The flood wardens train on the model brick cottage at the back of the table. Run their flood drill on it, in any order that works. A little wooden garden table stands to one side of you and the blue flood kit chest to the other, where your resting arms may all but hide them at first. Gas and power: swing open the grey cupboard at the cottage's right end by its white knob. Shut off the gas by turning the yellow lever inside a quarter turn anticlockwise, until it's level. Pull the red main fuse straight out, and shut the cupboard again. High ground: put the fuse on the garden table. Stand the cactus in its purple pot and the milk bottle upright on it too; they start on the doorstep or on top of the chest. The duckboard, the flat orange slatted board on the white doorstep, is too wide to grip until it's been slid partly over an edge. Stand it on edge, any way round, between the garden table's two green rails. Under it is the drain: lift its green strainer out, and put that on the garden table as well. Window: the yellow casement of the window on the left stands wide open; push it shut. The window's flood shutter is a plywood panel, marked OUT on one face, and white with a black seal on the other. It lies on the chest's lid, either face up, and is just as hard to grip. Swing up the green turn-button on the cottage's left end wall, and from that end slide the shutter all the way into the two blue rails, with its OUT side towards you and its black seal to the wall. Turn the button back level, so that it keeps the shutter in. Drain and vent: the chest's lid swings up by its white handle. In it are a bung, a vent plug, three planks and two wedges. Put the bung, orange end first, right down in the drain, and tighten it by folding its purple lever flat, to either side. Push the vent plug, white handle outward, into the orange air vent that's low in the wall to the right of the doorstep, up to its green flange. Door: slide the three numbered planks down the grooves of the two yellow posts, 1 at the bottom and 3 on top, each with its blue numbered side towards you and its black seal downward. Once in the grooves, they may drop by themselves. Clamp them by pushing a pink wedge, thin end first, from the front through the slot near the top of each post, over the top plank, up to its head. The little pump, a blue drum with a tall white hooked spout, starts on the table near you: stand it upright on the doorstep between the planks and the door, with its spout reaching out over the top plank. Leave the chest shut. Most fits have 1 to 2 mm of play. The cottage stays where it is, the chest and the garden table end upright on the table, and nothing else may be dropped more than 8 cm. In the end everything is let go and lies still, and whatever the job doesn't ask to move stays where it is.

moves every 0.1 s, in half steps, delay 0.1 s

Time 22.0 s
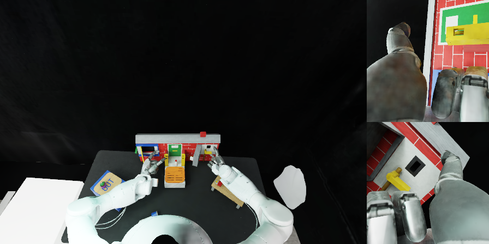C547 R554751414443483581510402486090e601701300 L475750403585487551461550577099e399715307

hold
hold
R493492468500500497500 L485464465509508487460
R484486435499500494500 L470426431519514472460
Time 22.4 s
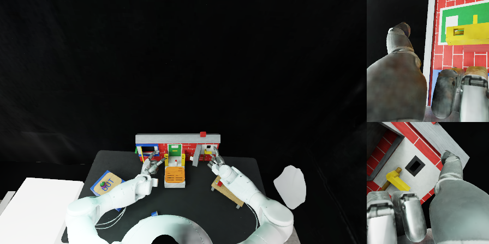C547 R553750411443483581509401486090e603700297 L475746400586481548466549580071e396715304

R472458424492498497500 L460422425521514473478
R462430422486496500500 L458424424520516478492e445496435
R451416434479494510500 L453428423520516485500e447496426
R440418443473490518500 L450434421520516489500
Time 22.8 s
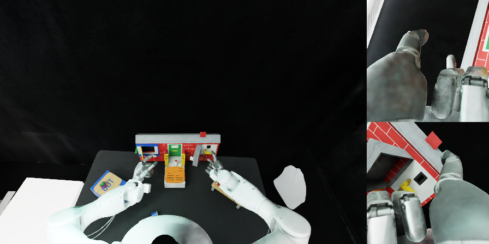C547 R544736395441491580511401497090e609694290 L466729383585459532485540591049e384712291

R415440472477490516500 L446434421521516495500
R394460501482492512500 L441440420522516500500
R388488534487496505500 L431454420525516510500
R397514560492502497500 L423466422526516518500
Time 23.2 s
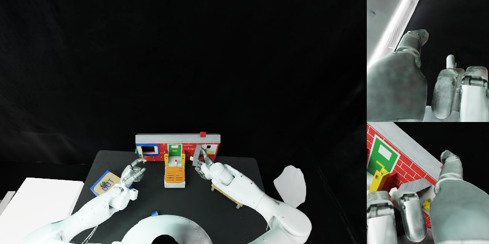C547 R524727396438497578519403512090e604693297 L453715365589456513497522598049e375709274

R436528567493504500500 L414486428527514528500
R475534570493506503500 L404502431528510537500
R525522520 L396524442528504544500e519536399
R566508468e546474459 L385544451525498552500e545572404
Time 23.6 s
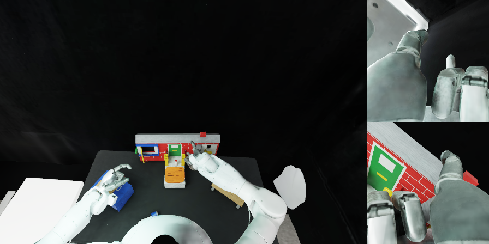C547 R517731406440499580521403515090e596694306 L435714351598478497503500600049e374710255

R588506464e555468446 L385564476515490555500e549570434
R589504470 L399572498508486552500
R589502481 L413570510504486554500
R588502493 L417572520498482555500e510516502
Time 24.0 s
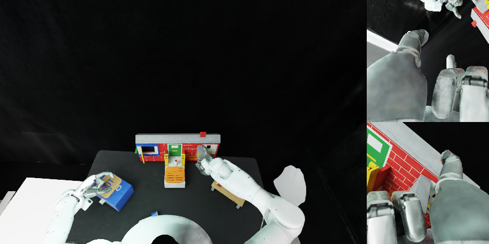C547 R536732400441500580520403514090e605690297 L412729349597523505496492600049e381720245

R586502509 L424570528494480554500
R586502521 L431570530487482557500
R577502537 L438568532484482557500
R569502548 L443564536484482557500
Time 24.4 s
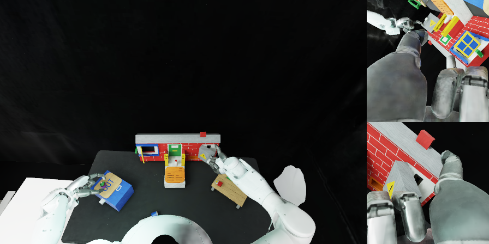C547 R555732405441500581520403514090e608688292 L396745356577563515484496599049e379717248

R547500545 L446562538483482556500e471456524
R530502541 L448560539481482555500e471456531
R515502530 L472532519489492529500
R508502520 L495502504
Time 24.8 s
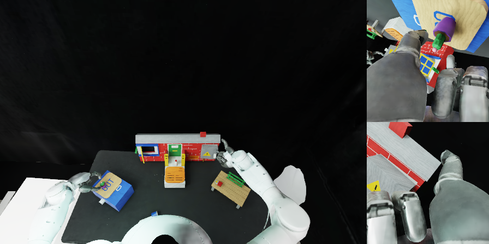C547 R563732414441500581520403514090e606688296 L387757362549586513474500596049e374711252

R501502508
hold
hold
hold
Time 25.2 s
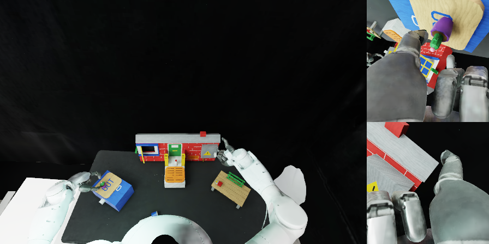C547 R564732415441500581520403514090e606688296 L387757362549586513474500597049e374710252

R497504469499502502460
R495506441498502503460
R453520438485518521467
R408534443474534538482
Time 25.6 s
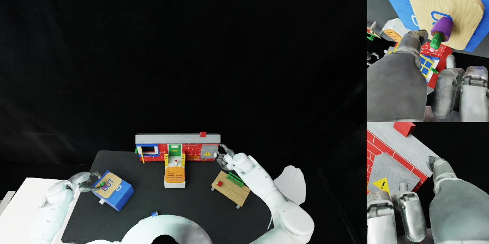C547 R558733405447499585529406517037e608689293 L387757362549586513474500597049e374710252

R394542453470532543495
R389542464471530548500
R387546472474530550500
R390552479474532550500
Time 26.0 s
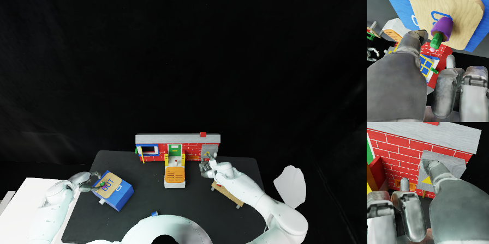C547 R535742397470503595566428523030e604698296 L387757362549586513474500597049e374710252

R390558486476536549500
R390562489477538547500
R394568494478540546500
R398572499480544542500
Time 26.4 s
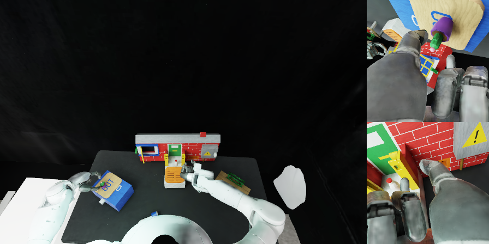C547 R512755396497514599592461508030e590712304 L387757362549586513474500597049e374710252

R403574506482546543500
R409574512482544543500
R447542507488522524500
R484508499497504505500
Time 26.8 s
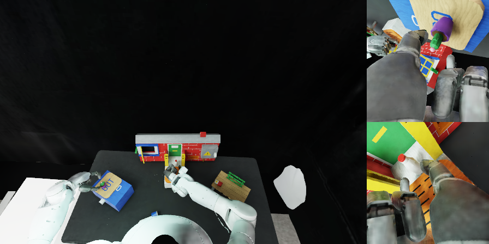C547 R495769398520528594598486484030e573725308 L387757362549586513474500597049e374710252

hold
hold
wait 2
R502508518500498503500
R504514539500496503500
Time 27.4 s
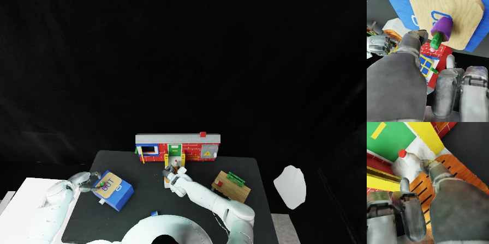C547 R496769400520528594598487484030e571725309 L387757362549586513474500597049e374710252

R505510538
R504508529500498500500
R501506520e485512497
R501502513e487514494
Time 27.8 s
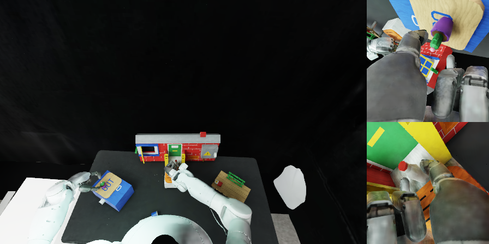C547 R496771407518527594598487485030e568725310 L387757362549586513474500597049e374710252

R500504503
hold
hold
hold
R500500500500500500479
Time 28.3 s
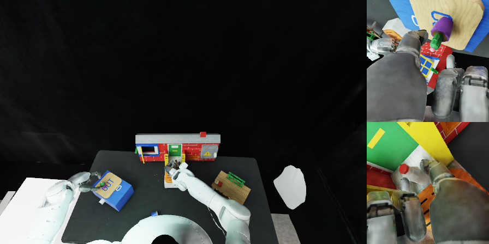C547 R497771407518528594598487485030e567726310 L387757362549586513474500597049e374710252

R500500500500500500479
R500500500500500500492
R500500500500500500492
R500500500500500500492
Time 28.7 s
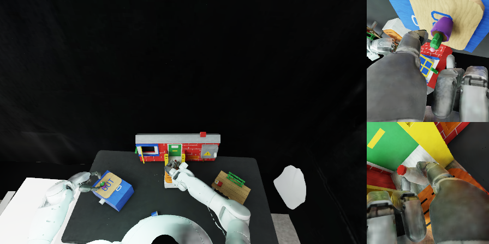C547 R497771407518528594598487485020e568726309 L387757362549586513474500597049e374710252

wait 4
R500486493
R500472486
R503476461
R504484439
R523456450504498498490
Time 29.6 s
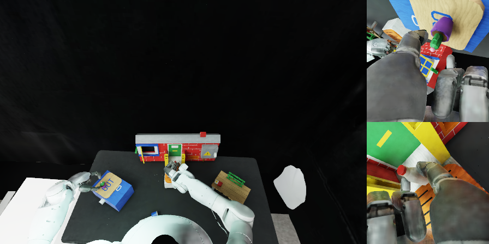C547 R496766399518528594598487485020e574725307 L387757362549586513474500597049e374710252

R542420464509498494490
R557404474511498495490
R564398479508494499490
R573402476503488502490
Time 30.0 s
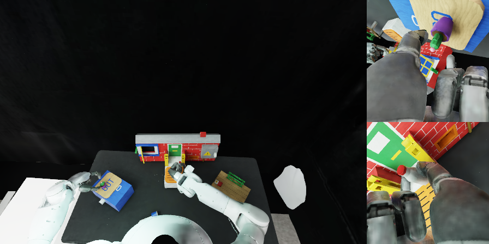C547 R507746392515521597598486488020e589719301 L387757362549586513474500597049e374710252

R580408473501484506490
R593424472499480509490
R604436470495478511490
R615464465493478507490
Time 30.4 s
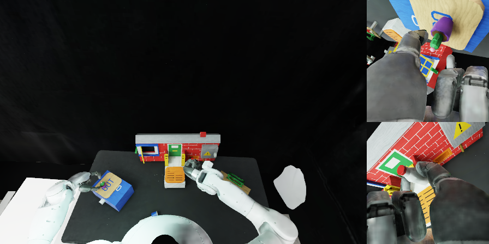C547 R527728385498523597600493504020e605710287 L387757362549586513474500597049e374710252

R618490460494478501490
R624524455495480497490e527508395
R634548452496484492490e545440404
R605568459500490490490
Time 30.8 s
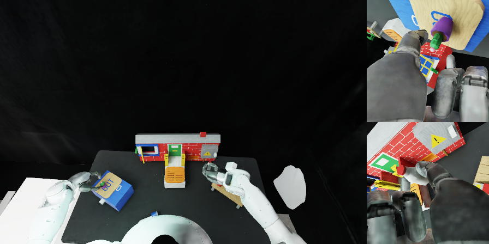C547 R552731377484526595598492518020e613707268 L387757362549586513474500597049e374710252

R590580463500492490490
R576594465497494493490
R566600468499496494490
R558606470497498498490
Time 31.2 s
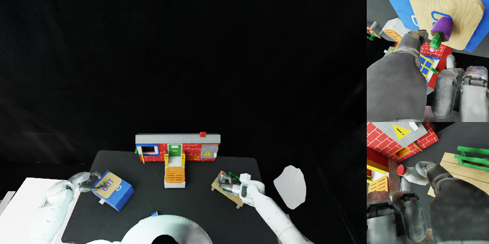C547 R569751369481526595596486523020e616698260 L387757362549586513474500597049e374710252

R549612471496498502490
R523564484
R502512497e501496506
Re503488507
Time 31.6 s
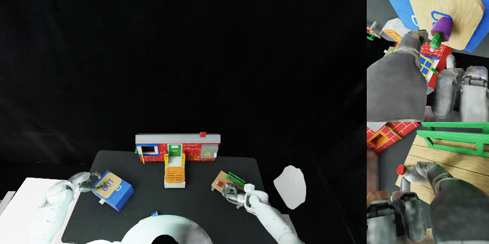C547 R575765366480528594596487524020e616702259 L387757362549586513474500597049e374710252

hold
hold
hold
R503510500499500504490
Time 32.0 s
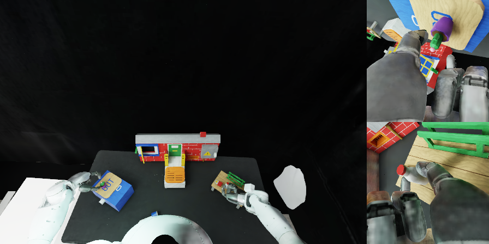C547 R575765366480528594596487524020e615702260 L387757362549586513474500597049e374710252

R503520500500500510490
R500522500502500511490
R502522501503500510490
R500512500
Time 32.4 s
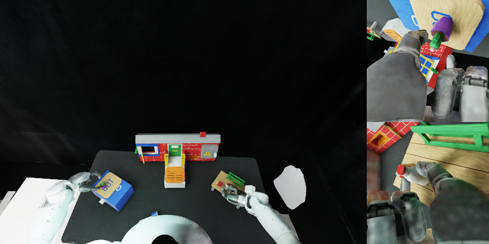C547 R576770366478525594597494524020e614705260 L387757362549586513474500597049e374710252

hold
hold
hold
R501502498498500499525
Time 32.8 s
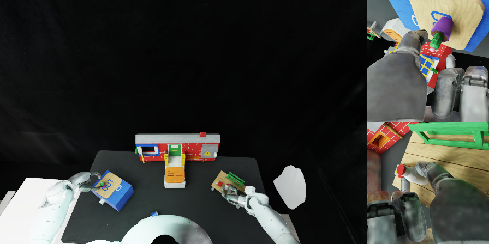C547 R576770366478525594597494524020e614706260 L387757362549586513474500597049e374710252

R501500498498500499525
R500500500500500500515
hold
hold
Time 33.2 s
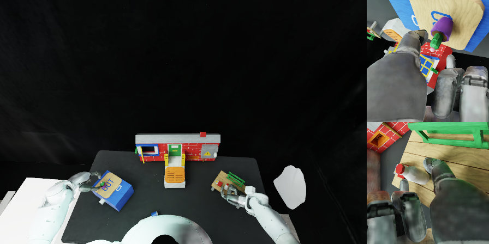C547 R576770366478525594597494524040e614706260 L387757362549586513474500597049e374710252

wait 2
R502498494
R504496488
R505494486
R504496488
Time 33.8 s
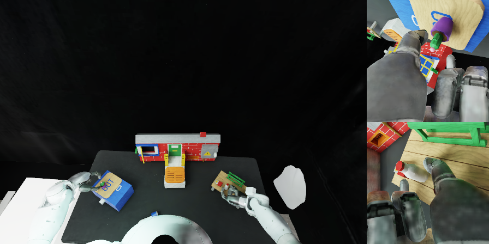C547 R577769364478525594597494524040e615704259 L387757362549586513474500597049e374710252

R502496490
R500496493
R504484483
R508470471
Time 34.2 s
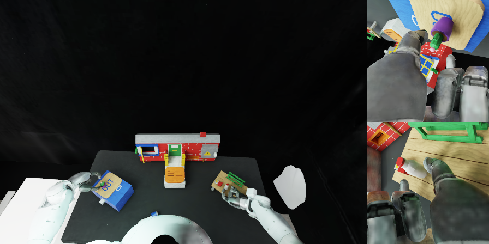C547 R577767361478525594597494524040e616699259 L387757362549586513474500597049e374710252

R505482482
R502498497
hold
hold
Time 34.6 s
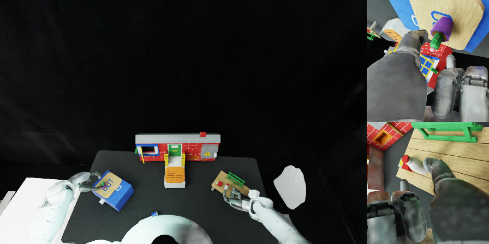C547 R578765359478525594597494524040e618692259 L387757362549586513474500597049e374711252

hold
L510518502
L521534505
L520534507
L517530507
L509516504
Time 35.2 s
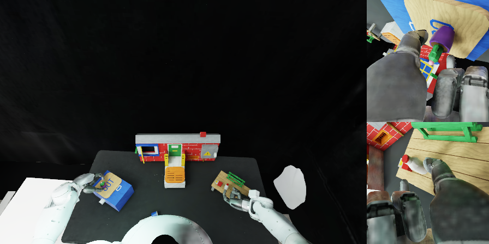C547 R578765359478525594597494524040e618692259 L391764363549586513474501597049e375713253

hold
hold
hold
L498500499500500500469
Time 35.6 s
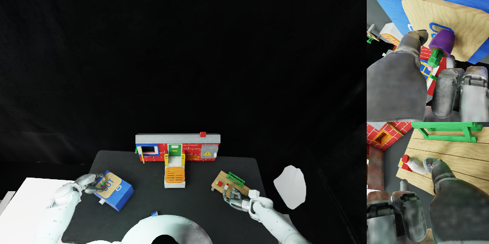C547 R578765359478525594597494524040e618692259 L391764364549586513474500597049e376714254

L498500499500500500469
L500500500500500500490
L500500500500500500490
L500500500500500500490
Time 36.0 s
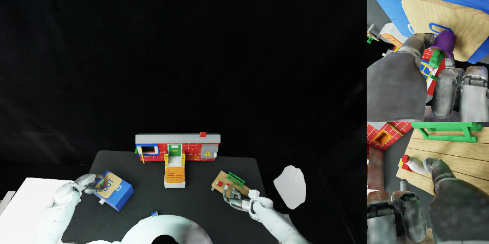C547 R578765359478525594597494524040e617692259 L391764363549586513474500597030e376714253

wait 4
R466512476505476482508 L524476497
R431524452511454466508 L547452496500498497490
R428524452515450464500 L585466494497496500490
R431522459521452463500 L618486492497496505490
R437520468526454467500 L625502489498500510490
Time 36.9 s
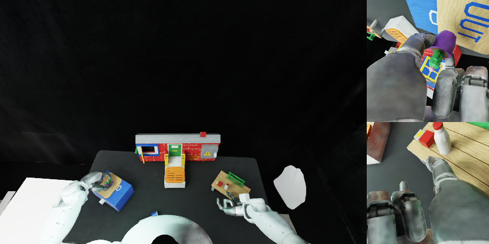C547 R563770348452524584576463554047e617694259 L409757362547587513471501596030e377715252

R442516474529454469500 L625512489498502513490e506514519
R445512481532454469500 L623522488500506510490e508516527
R450510487535456471500 L621530487504512508490
R455504495538458473500 L620538486505514503490
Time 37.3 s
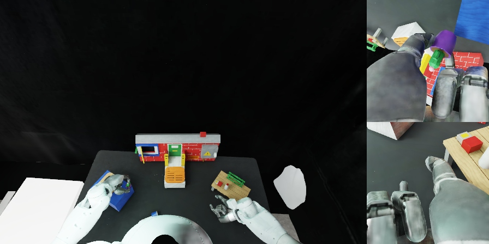C547 R551774344429520568541433562047e616699260 L436763360540591511476498597030e381721256

R458502500541458473500 L618542485503516500490
R462498505543460474500e497508518 L615548485503516495490
R464496509543462477500e498504520 L613552489503516492490
R471492514546462476500 L615554493500518490490
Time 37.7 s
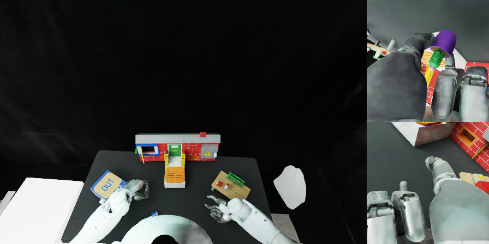C547 R543774345415517549507410543047e615703262 L462774356543590508488496599030e390732262

R471490517547462474500 L614554497498516489490e553540542
R472488515547462474500 L614554504497512490490e560538550
R474486516546464476500 L612556510493512493490
R477486516544464475500 L566528507496508495490
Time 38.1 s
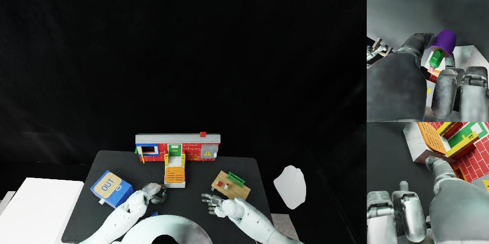C547 R538772349407521529480402506047e614705265 L486787357550587500499500600030e401740269

R478486514546462473500e500496522 L518502503
R479486512544462472500e498492523
R484486513543464469500
R484488509541462470500
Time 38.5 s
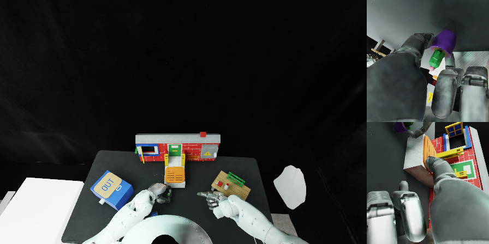C547 R534769352407536512463415464047e614705269 L489787357550586500500500600030e405742272

R485490507539460469500
R489492505537460468500 Le493494507
R493494503536458466500 Le493494507
R496498502534458465500
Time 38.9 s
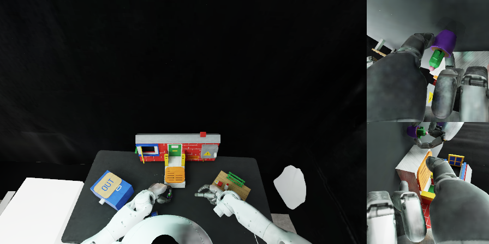C547 R531767354418558497461441429047e613705271 L489787357551586500500500600030e404741272

R500500500531458466500
R504500501530456465500e499486519
R506500502528456463500e500486522
R511500505526454462500
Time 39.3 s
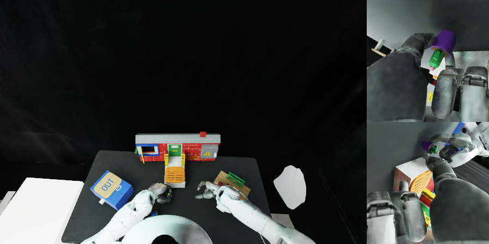C547 R532767354441580489477470407047e613704275 L489787357550586500500500600030e404741273

R511500505525454461500
R513498506524454463500
R513496509524454463500
R515494510525454464500
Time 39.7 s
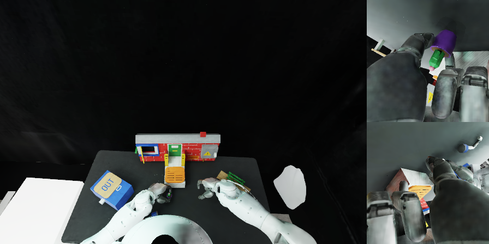C547 R535766356472595491507492401047e612702279 L489787357550586500500500600030e404741273

R514492512524452466500
R510496507512474479500
hold
hold
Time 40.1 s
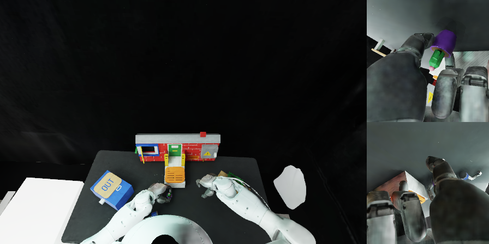C547 R537765358488599497527500404047e611701281 L489787357550586500500500600030e404741273

hold
L499512502496500499490
L499526502492500497490
L500516500
hold
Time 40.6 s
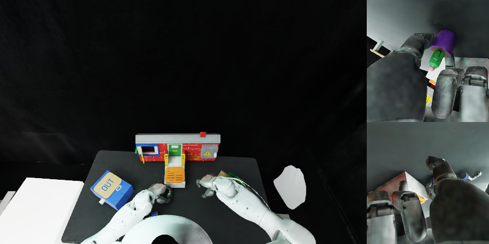C547 R537765358489599497527500404047e611701281 L488790358552586497500503600029e405741273

hold
hold
L501500498500500500521
L501500498500500500521
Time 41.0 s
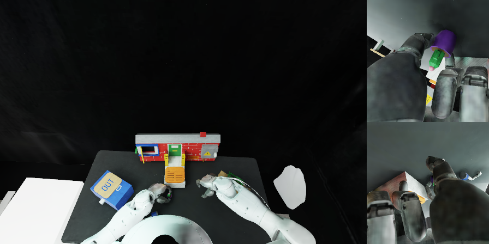C547 R537765358489599497527500404047e611701281 L488790358552586497500503600035e405741273

L500500500500500500512
hold
hold
hold
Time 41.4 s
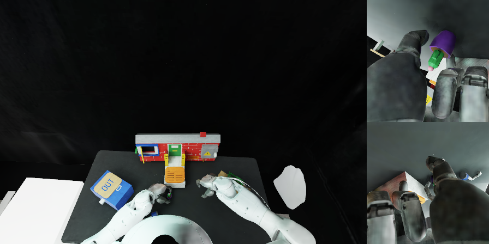C547 R537765358489599497527500404047e611701281 L488790358552586497500503600046e404741273

hold
L492484501
L483470500
L480460501
L483452500
L490474500
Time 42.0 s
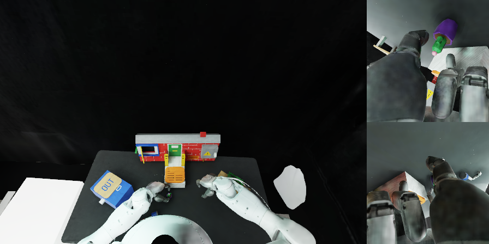C547 R537765358489599497527500404047e611701281 L485781358552585497500503600046e402740273

L497496500
hold
hold
R449510503502498501500 L470472477503490492500
R399522505504496501500 L442442454508480486500
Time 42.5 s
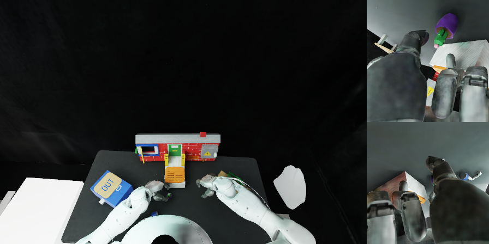C547 R533766358489599497527501404047e609704284 L482778356554584500497502600046e398737270

R384524502505498503500 L440498453500498500500
R384522502504502505500 L449556457492518514500
R387528501502504501500 L474536477496512509500
R388534500498504496500 L493508495
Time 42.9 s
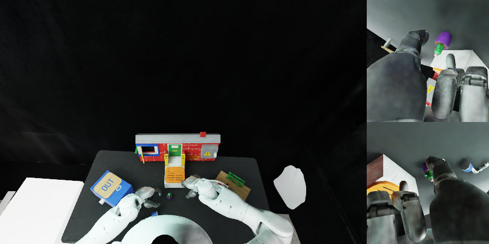C547 R508772359488599501526504403047e597715295 L472781348552586497500503600046e390732263

R392548498494500498500
R397560497492496501500
R443534497
R485504497
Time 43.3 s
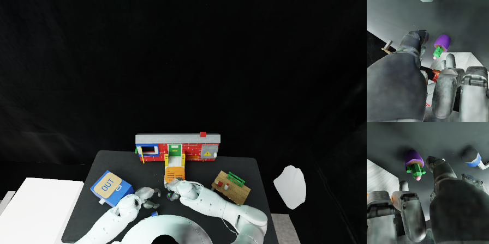C547 R489782358489599496527499404047e583724303 L472781348552586497500503600046e390732263

hold
hold
R498520503
R497540505
R494540501
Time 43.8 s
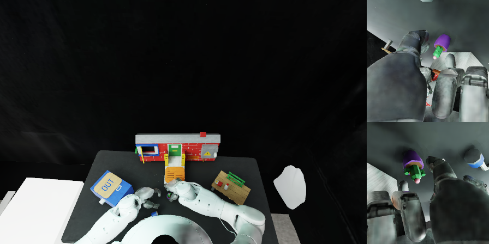C547 R489786359489599496526499403047e581725303 L472781348552586497500503600046e390732263

R494534498
R497518498
hold
hold
